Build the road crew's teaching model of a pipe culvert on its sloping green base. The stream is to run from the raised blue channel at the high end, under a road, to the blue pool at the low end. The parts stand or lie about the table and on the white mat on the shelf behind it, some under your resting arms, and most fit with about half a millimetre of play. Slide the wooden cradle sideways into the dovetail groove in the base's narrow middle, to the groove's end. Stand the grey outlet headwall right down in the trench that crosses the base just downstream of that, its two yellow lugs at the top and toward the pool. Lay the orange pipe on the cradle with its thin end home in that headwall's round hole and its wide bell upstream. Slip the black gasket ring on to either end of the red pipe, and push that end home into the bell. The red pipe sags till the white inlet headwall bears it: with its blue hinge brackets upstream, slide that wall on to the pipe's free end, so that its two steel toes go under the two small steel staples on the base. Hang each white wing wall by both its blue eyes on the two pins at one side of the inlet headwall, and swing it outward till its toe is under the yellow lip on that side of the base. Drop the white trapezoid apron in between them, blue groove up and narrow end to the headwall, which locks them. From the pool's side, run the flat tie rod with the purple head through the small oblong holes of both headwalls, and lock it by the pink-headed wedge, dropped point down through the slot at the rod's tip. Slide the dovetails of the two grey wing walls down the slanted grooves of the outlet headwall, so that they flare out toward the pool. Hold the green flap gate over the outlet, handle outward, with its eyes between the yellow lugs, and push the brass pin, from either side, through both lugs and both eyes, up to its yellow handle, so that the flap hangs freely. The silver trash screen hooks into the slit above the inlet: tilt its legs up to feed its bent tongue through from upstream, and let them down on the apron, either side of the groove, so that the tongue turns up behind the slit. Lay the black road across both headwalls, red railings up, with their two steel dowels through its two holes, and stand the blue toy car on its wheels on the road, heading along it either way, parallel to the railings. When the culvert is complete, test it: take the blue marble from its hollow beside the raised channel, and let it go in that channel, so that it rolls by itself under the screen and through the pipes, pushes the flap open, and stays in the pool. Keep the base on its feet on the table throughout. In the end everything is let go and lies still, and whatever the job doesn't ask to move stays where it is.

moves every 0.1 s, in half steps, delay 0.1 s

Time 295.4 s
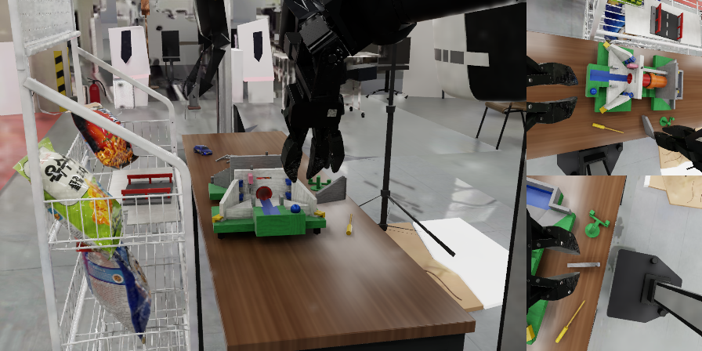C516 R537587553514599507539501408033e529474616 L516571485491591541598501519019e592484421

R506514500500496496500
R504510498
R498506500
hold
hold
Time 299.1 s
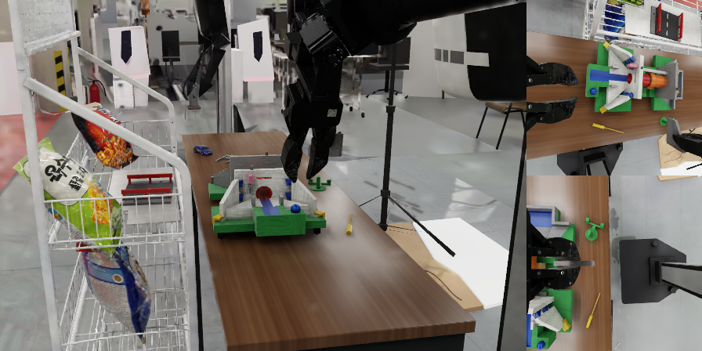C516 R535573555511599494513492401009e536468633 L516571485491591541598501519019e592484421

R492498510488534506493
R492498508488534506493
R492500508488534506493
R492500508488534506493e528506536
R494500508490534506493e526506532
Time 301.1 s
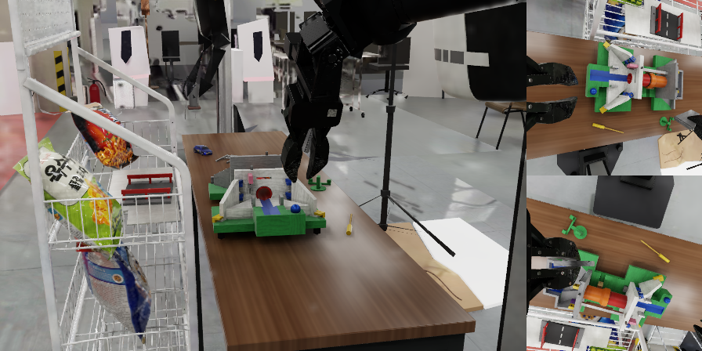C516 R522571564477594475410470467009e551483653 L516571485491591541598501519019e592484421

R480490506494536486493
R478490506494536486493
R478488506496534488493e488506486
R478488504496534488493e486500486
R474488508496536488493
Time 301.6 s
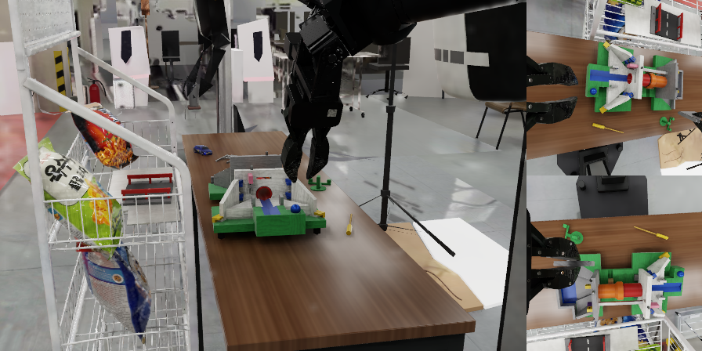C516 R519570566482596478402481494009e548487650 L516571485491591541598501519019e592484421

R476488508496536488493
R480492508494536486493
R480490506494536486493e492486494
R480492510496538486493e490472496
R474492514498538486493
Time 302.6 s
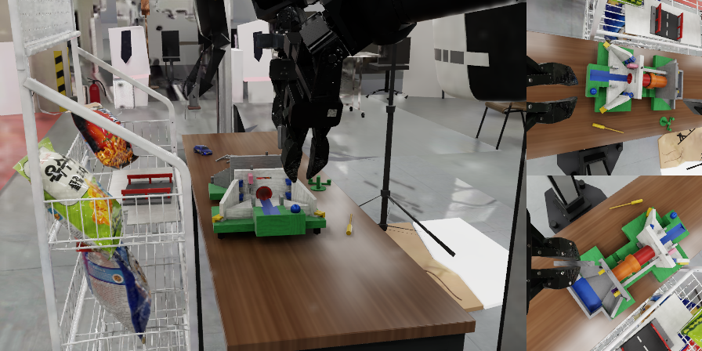C516 R512572569493597479412503547009e546487647 L516571485491591541598501519019e592484421

R502516502
R500514498
R502516498
R502514498
R502514498e498488500
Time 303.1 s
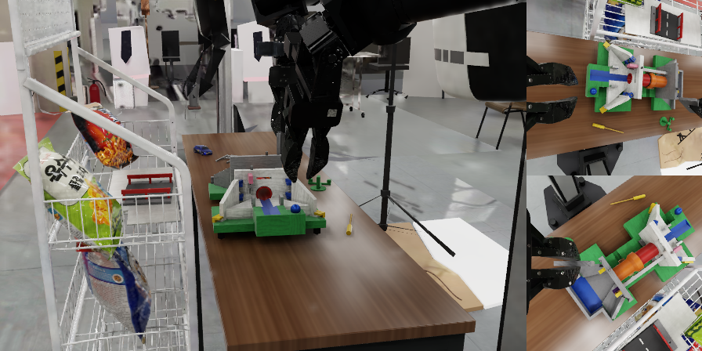C516 R512576570492598479412503547009e545486647 L516571485491591541598501519019e592484421

R502508498e496486500
hold
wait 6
R498502496
R494506490
R496506492
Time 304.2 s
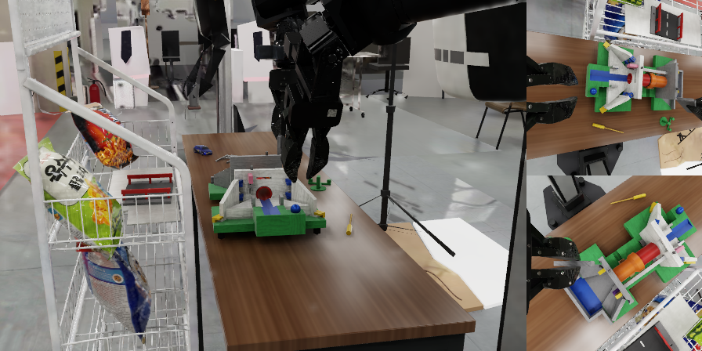C516 R512577569492597479412503547009e545485646 L516571485491591541598501519019e592484421

R496508492500500502492
R496510492
R498508494
R498508496
R496508496
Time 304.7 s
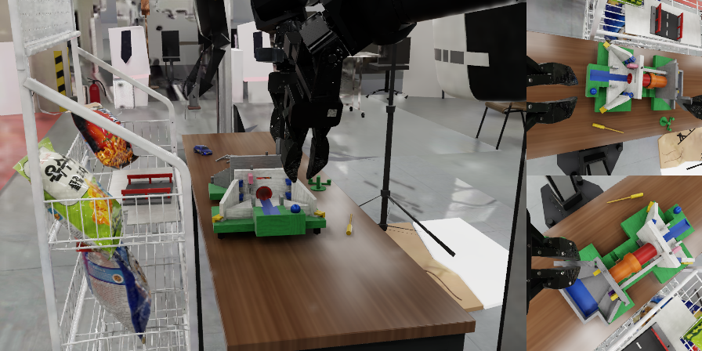C516 R511578567492597479412503547009e544486645 L516571485491591541598501519019e592484421

R498508498e496492498
R498504500e498490500
hold
hold
hold
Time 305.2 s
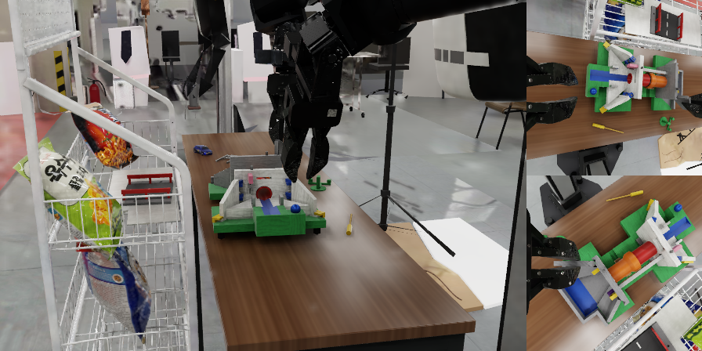C516 R511580567491597479412502547009e543485644 L516571485491591541598501519019e592484421

hold
R500502500
R500502500
R500504500
R500504500
R502504500
R502504500
R500506500
R500506500
R500506500
R500506500
R500506500
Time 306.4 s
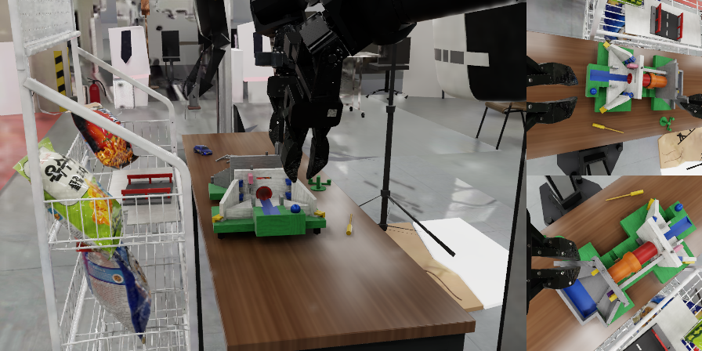C516 R511581566492597479412502547009e543485644 L516571485491591541598501519019e592484421

R500506500
R502504500
hold
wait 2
R500510500
R500520500
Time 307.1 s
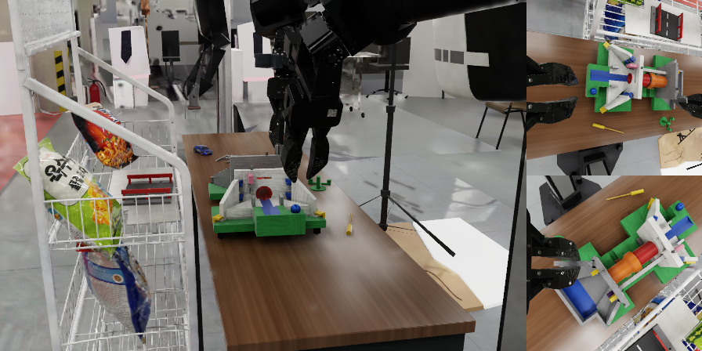C516 R511582566491597479412502547009e543486644 L516571485491591541598501519019e592484421

R502524500
R502522500
R500522498
R500524498
R502524500
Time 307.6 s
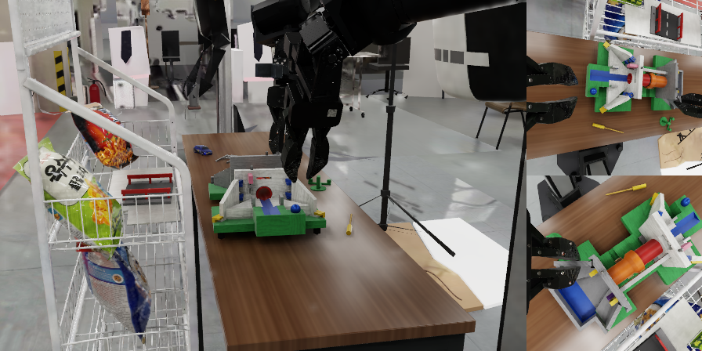C516 R511588566491597479412502547009e543488643 L516571485491591541598501519019e592484421

R502520500
R502514500
R500512500
R500514500
R502516500
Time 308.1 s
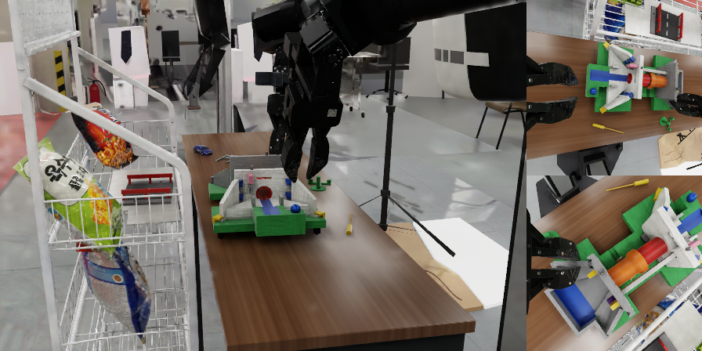C516 R511591566491597479412502547009e543490642 L516571485491591541598501519019e592484421

R502514500
R500514500
R500508500
hold
hold
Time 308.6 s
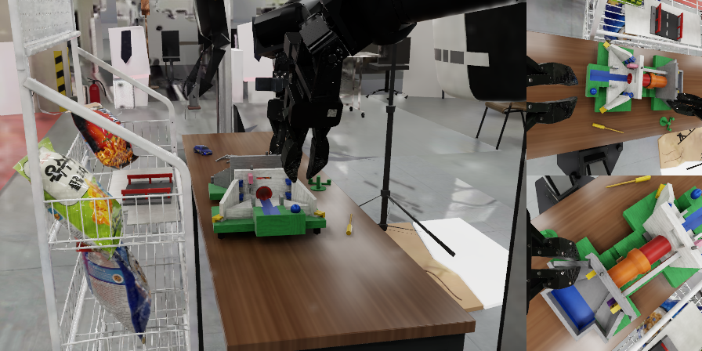C516 R511594566491597479412502547009e543491642 L516571485491591541598501519019e592484421

hold
R500502500498500500518
R500502500498500500518
R502502502500500500515
R502498500500500500507
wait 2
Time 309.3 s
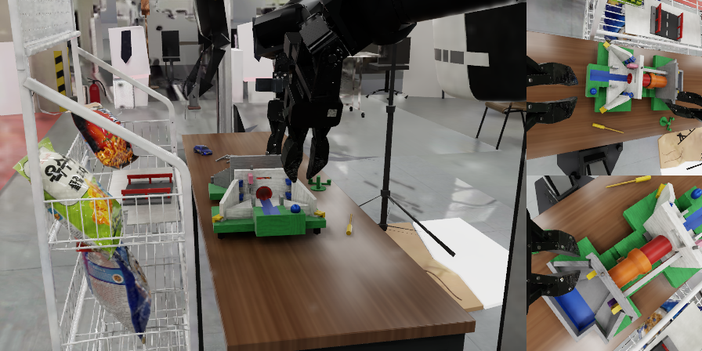C516 R511594566492597478412503547025e543491642 L516571485491591541598501519019e592484421

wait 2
R500472504
R500444506
R494416504500500502507
R496404500500498502507
R494438498500498502505
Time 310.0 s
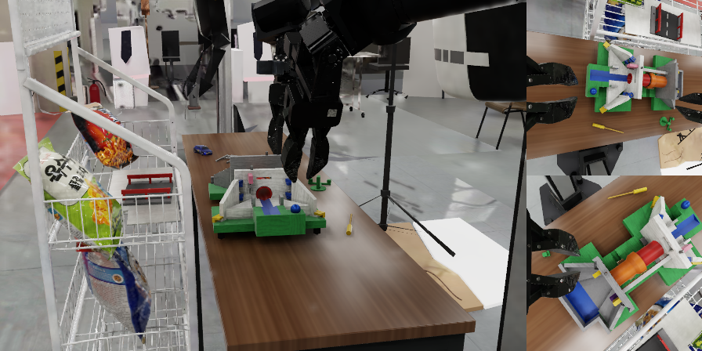C516 R512582567493597479412503547029e544487644 L516571485491591541598501519019e592484421

R494478498
hold
hold
R500500502500502500500e502498502
R496496504498506500500e506494508
R490490510494512502500e512488518
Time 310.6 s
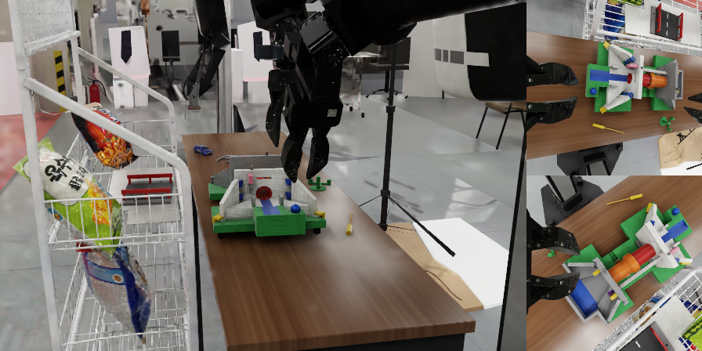C516 R511577567492597478412503547032e544483646 L516571485491591541598501519019e592484421

R484486516492518502500e522482528
R482484522490524502500e528478534
R476478524486530504500e536474540
R470474532484538504500e546474548
R466468538482546504500e554476550
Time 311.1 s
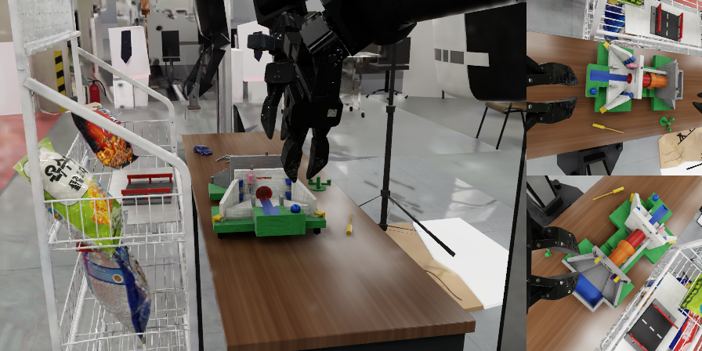C516 R506572571484594471424507564032e551479653 L516571485491591541598501519019e592484421

R462466546478552504500e564480552
R460464552476558504500e572486552
R458464562474566502500e578494551
R458464570472572500500e584502547
R461470582470576498500e590514541
